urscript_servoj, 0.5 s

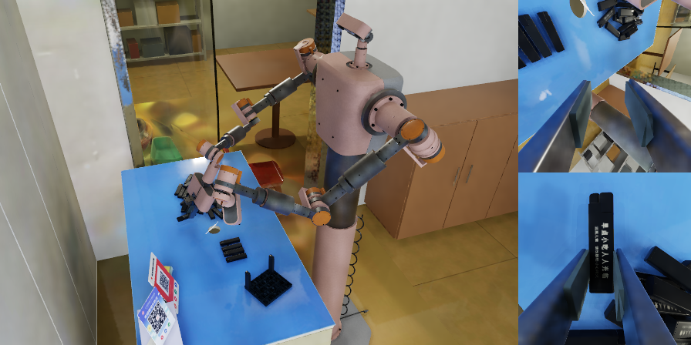R joints 157 -99 -147 -41 27 79 29, 641 -92 36, 42 -10 -90, 19 -96 20, 18. L joints -135 -99 99 -71 -53 119 -23, 508 140 219, -35 -64 -69, -14 -69 71, 29. Camera 825 1243 1141, -28 -78 -56, -94 34 0
servoj([2.7400, -1.7273, -2.5626, -0.7179, 0.4626, 1.3870, 0.5111]) # right
rq_move(197) # right
servoj([-2.3560, -1.7266, 1.7313, -1.2429, -0.9322, 2.0823, -0.3935]) # left
rq_move(160) # left

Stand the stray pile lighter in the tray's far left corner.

servoj([2.7331, -1.7244, -2.5487, -0.7289, 0.4417, 1.3853, 0.2529]) # right
rq_move(255) # right
rq_move(158) # left
